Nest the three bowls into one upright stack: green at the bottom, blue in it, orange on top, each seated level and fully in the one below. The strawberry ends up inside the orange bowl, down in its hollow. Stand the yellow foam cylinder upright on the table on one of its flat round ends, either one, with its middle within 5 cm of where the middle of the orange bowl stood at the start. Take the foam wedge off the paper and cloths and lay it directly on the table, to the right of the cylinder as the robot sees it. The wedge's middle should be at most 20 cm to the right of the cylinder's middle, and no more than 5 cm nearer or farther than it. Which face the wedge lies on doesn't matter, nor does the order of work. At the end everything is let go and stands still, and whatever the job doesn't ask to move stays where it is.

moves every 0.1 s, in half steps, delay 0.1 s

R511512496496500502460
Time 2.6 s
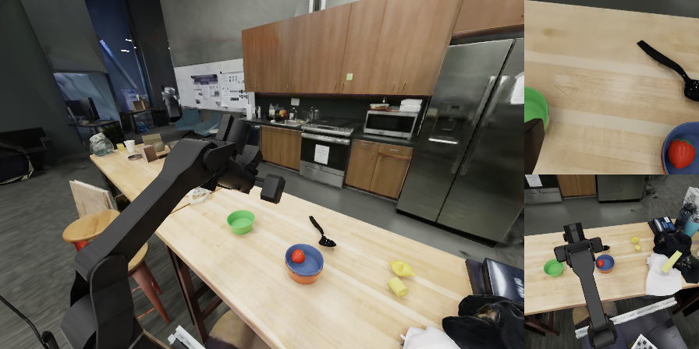C525 R497569369540563567586500449086

R522522490492502504460
R545546478484504510460
R564566470477506515473
R579582465475506521495
R581586463475506523500
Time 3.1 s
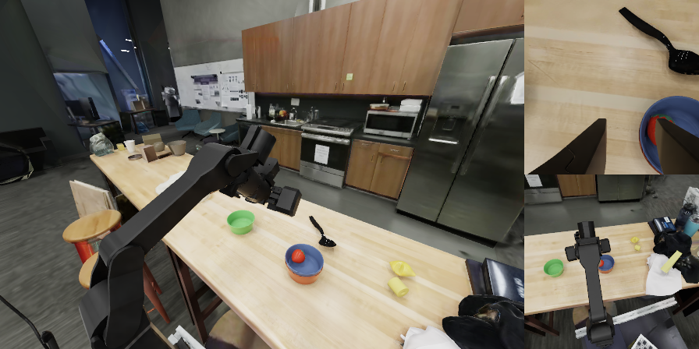C525 R508580364536574557584501446023

R585588461478504526500
R585588461480504527500
R583584460483504530500
R582584462486502532500
R572574467490502528500
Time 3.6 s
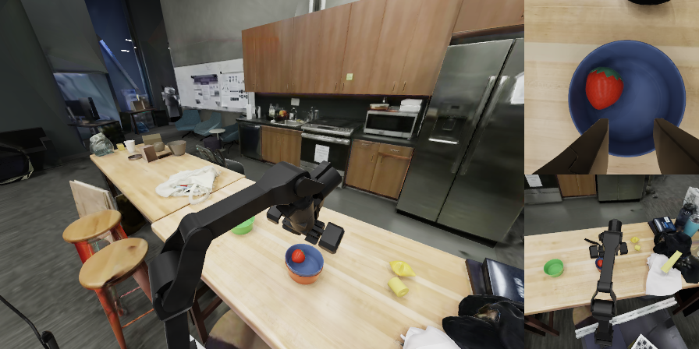C525 R528602353517589542580512441022

R564566470492502525500
R544544482496502517500
R529528488498500512500
R511510496
hold
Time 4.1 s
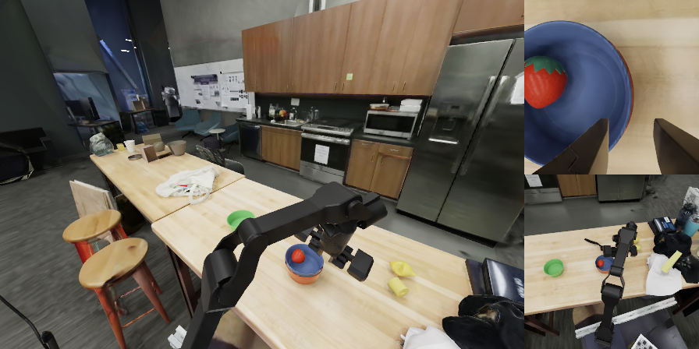C525 R540615348502593537576522440022

hold
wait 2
R500512503
R500526506
R501540511
R500544513500502497500
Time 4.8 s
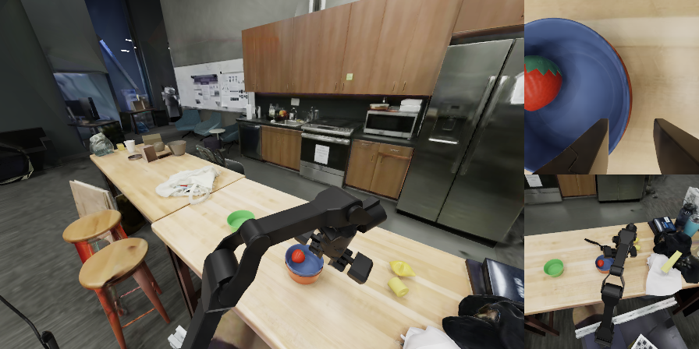C525 R540618348502593537577523440022

R501542514
R503538513
R503530513
R502526510
R500514506500500500478
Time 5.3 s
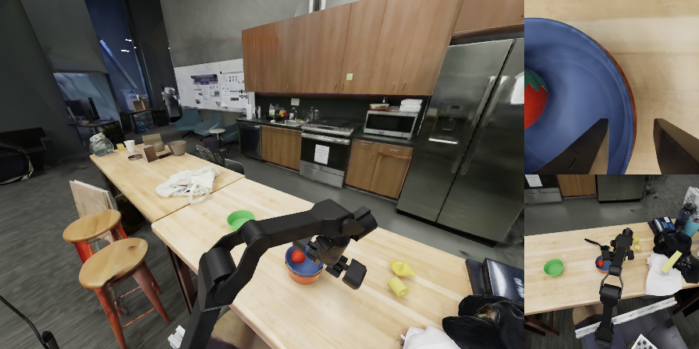C525 R540627352504593537577521440022

R502506501500500500478
R500502500500500500492
hold
hold
hold
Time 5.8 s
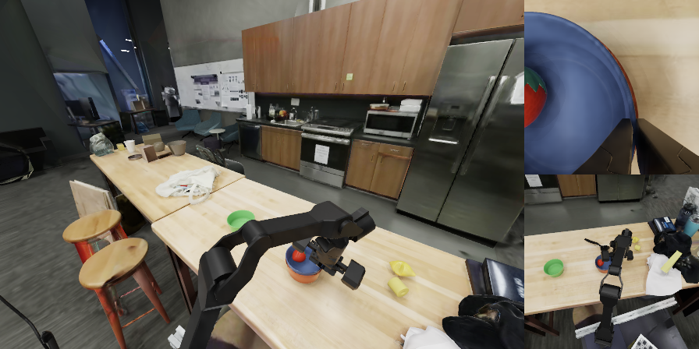C525 R540629352503593538577522440001

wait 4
R498484499
R498468499
R500442500
R498428499
R483434517
R467448533
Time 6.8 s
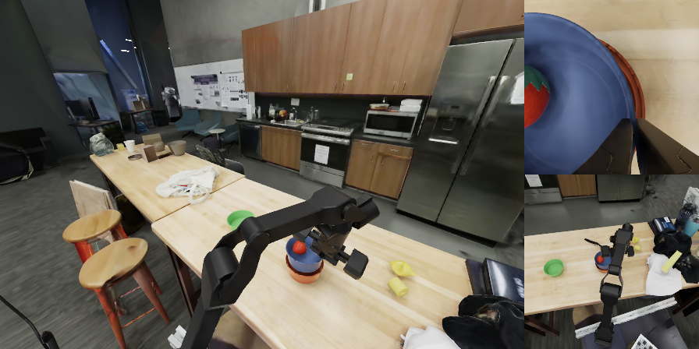C525 R540617352503593537577522440001

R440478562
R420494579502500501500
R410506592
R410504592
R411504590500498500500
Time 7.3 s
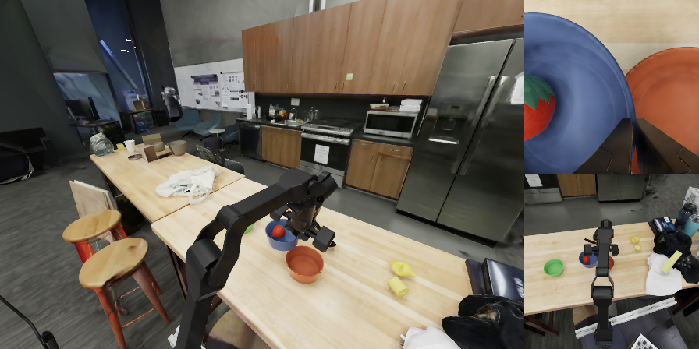C525 R522614370503593537577522440001

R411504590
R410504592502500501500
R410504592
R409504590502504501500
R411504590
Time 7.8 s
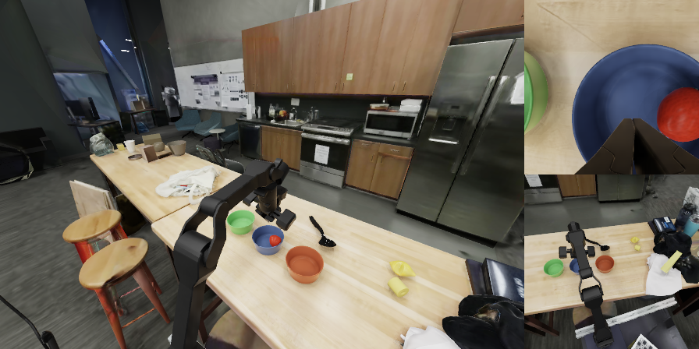C525 R499615393502593537577521440000

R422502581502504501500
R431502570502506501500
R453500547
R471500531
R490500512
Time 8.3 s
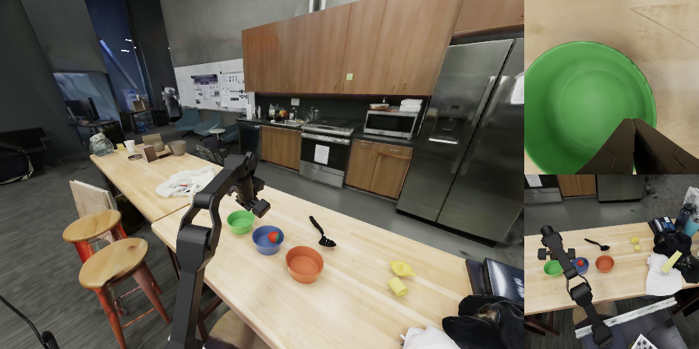C525 R482616410504593537575521438000

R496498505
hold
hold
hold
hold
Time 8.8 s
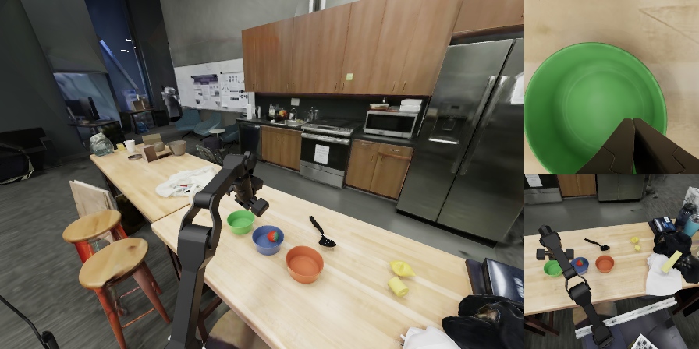C525 R482616411504593537575521438000

hold
R512502486498500499522
R524502471498498499522
R554506438498496499518
R575506414498494499500
R588508399500494500500
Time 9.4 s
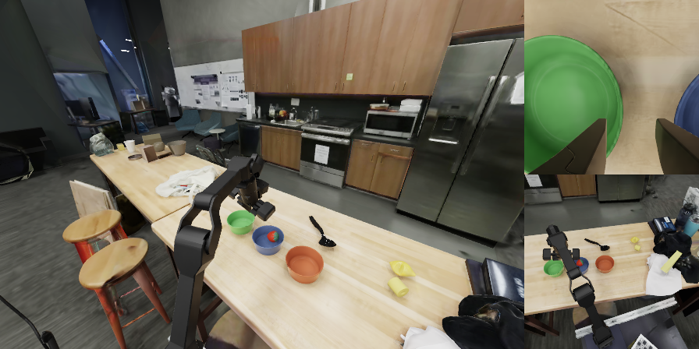C525 R489617402504593536576520438023

R587508396501494498500
R581508403
R573506413
R551504439
R532502462
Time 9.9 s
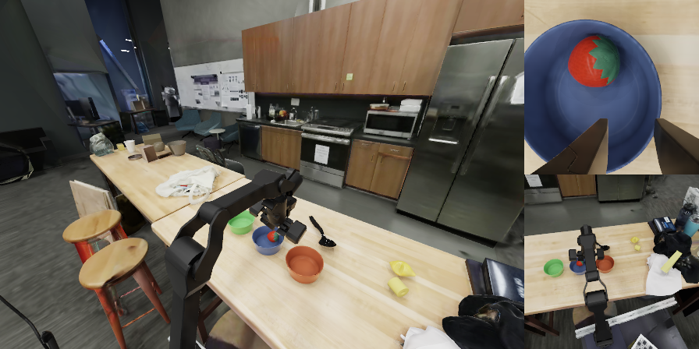C525 R510618379503593537578521441023

R512500486
R504500495
hold
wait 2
R499514504
R499526510
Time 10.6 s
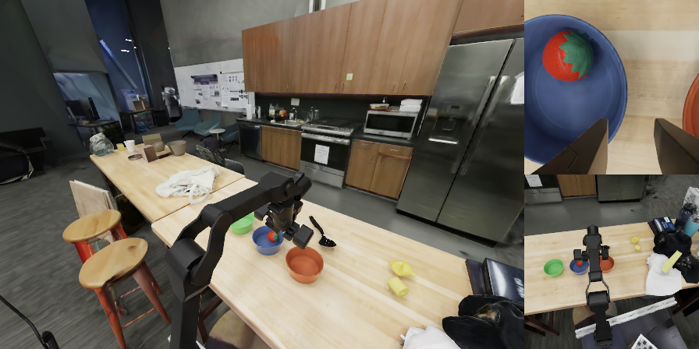C525 R512619375503593537578522441023

R500540516
R501544517
R503544515
R501540514
R500532513
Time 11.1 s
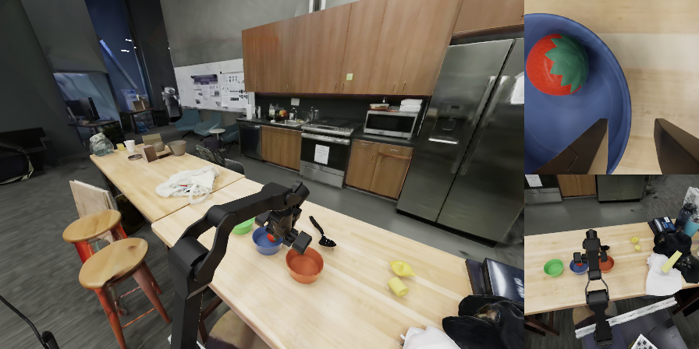C525 R512628379502593537578522441023

R501526511
R500514506501500498478
R502506501501500498478
R500502500500500500492
hold
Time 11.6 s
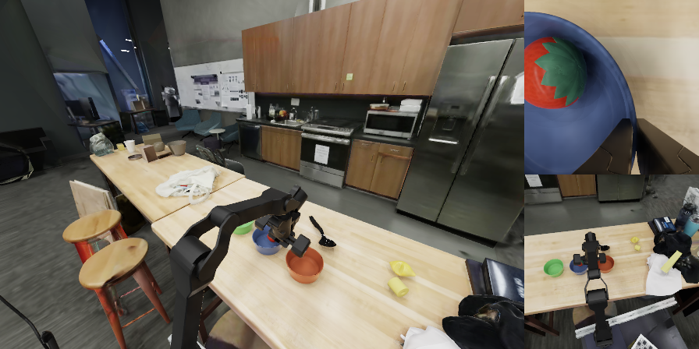C525 R512632381503593538578521442001

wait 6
R501488498
R500476497
R498452499
R498434499
R491430505
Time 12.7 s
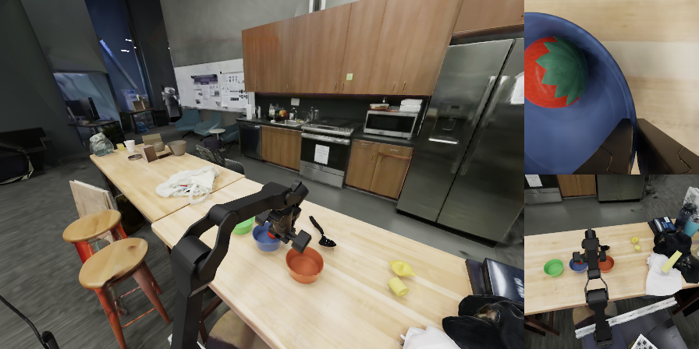C525 R512626381503593538578522441001

R484438513
R459466536
R442486553500502500500
R428500567500504503499
R428500570
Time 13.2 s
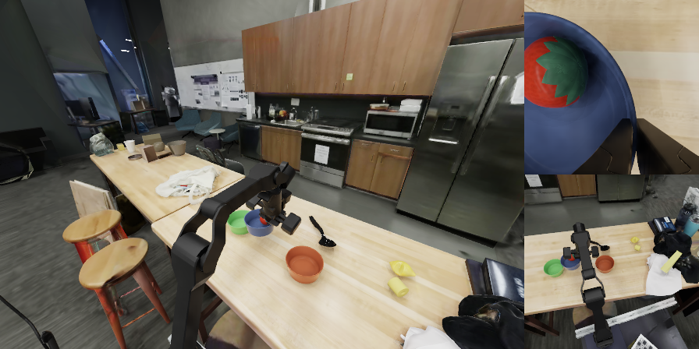C525 R503616389503593537578521441001

R427502572502504501500
R424500572500504500499
R433500561500506500499
R444500552
R466500534
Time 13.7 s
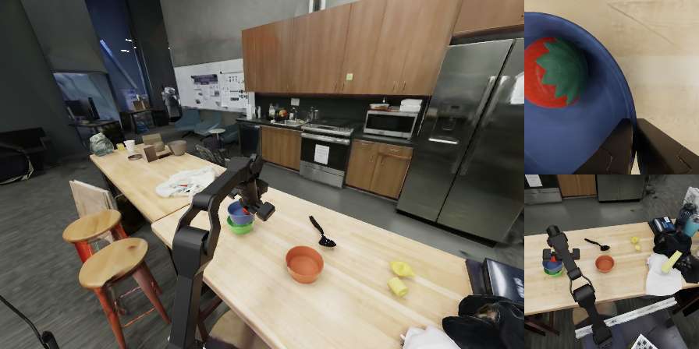C525 R485617406504593537576521439001

R478500523502502501500
R491500511
R496498505
R500498500
hold
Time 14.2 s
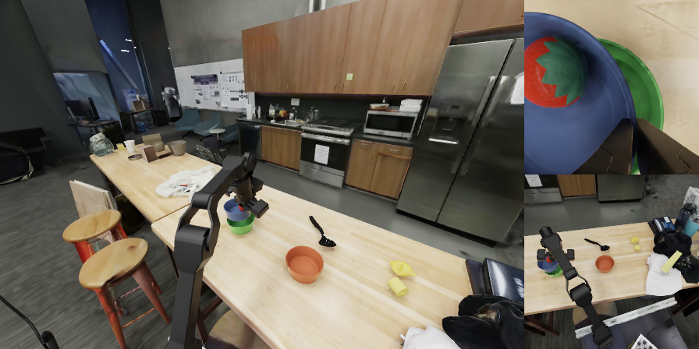C525 R481617410504593537575522438001

hold
hold
hold
R506508492
R513516485
R513534487
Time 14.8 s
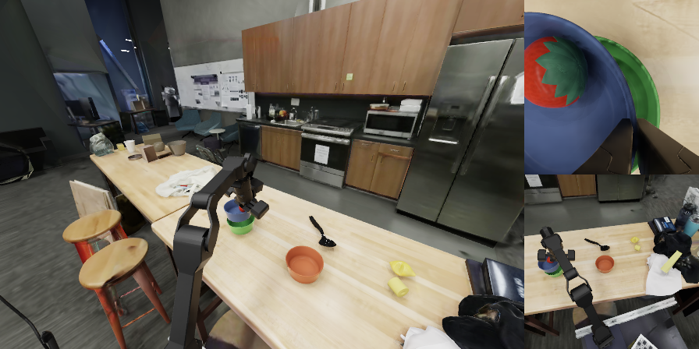C525 R482618409504593537575521437001

R508544494
R504544498
R501534498
R500522500
R499520502
